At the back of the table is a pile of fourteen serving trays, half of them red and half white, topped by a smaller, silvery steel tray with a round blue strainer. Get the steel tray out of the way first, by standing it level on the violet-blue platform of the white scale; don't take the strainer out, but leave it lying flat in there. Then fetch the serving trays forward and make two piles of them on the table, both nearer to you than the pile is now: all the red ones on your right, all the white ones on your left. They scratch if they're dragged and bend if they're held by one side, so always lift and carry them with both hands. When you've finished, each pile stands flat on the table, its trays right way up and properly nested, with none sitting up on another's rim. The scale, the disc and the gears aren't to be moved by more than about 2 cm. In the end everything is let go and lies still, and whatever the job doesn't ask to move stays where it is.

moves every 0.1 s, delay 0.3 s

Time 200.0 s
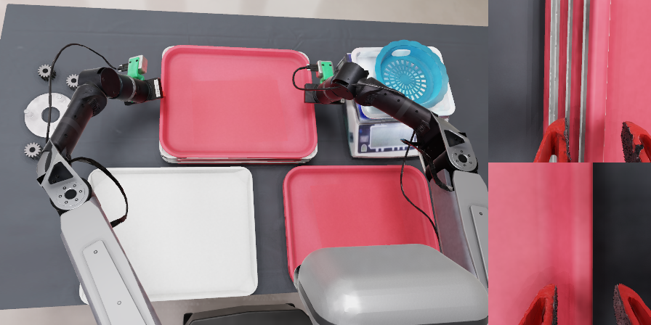C573 R580731363499596528600500502024 L470731361543584533589454503024

R500502501 L504502499
R500503500 L504502500
R500503500 L504503499
R500502500 L504502499
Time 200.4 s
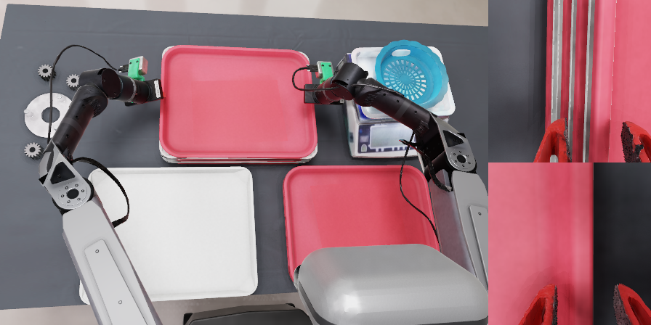C573 R580732363499596528600500502024 L470732360543584533589454503024

L504501499
L504500500
L504500500
L504500500
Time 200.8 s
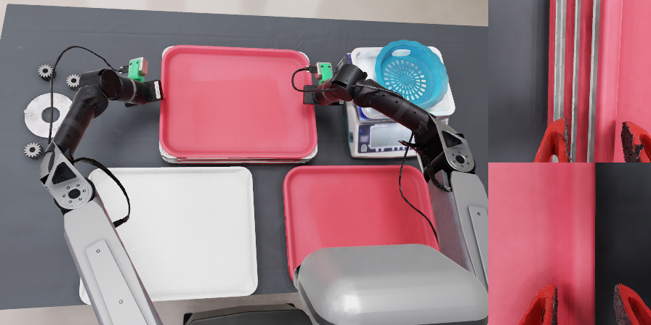C573 R580733363499596528600500502024 L470733360543584533589454503024

L504499499
L503500499
hold
hold
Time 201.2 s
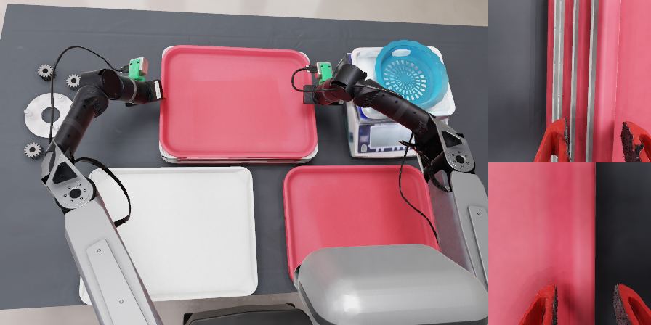C573 R580732363500596528600500502024 L471733360543584533589454503024

R500500500500500500476 L500500500499500500476
R500500500500500500476 L500500500500500500476
R500500500499500500488 L501500500500500500488
R501500500499500500490 L498501500500500501492
R501500500500500500490 L499501500500501501492
